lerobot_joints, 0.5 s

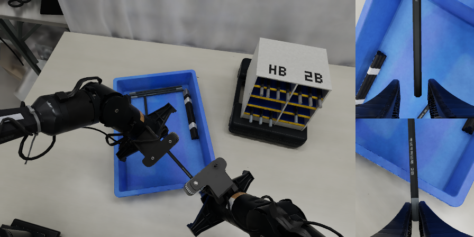R joints 39 82 -34 19 20 -29, 207 -77 108, 28 40 -87, 82 -58 0, 7. L joints -32 101 -62 -18 38 107, 301 58 117, 20 -32 -93, -76 54 -35, 29. Camera 82 -42 654, 47 12 -87, 24 -97 0
{"right_j1.pos": 38.7, "right_j2.pos": 82.2, "right_j3.pos": -34.1, "right_j4.pos": 19.2, "right_j5.pos": 19.8, "right_j6.pos": -28.7, "right_grip.pos": 7, "left_j1.pos": -32.3, "left_j2.pos": 100.7, "left_j3.pos": -62.0, "left_j4.pos": -17.8, "left_j5.pos": 38.0, "left_j6.pos": 107.1, "left_grip.pos": 29}

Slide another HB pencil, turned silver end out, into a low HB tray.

{"right_j1.pos": 38.3, "right_j2.pos": 80.1, "right_j3.pos": -33.8, "right_j4.pos": 12.1, "right_j5.pos": 20.9, "right_j6.pos": -17.8, "right_grip.pos": 0, "left_j1.pos": -25.6, "left_j2.pos": 95.4, "left_j3.pos": -61.0, "left_j4.pos": -16.4, "left_j5.pos": 43.2, "left_j6.pos": 100.2, "left_grip.pos": 20}
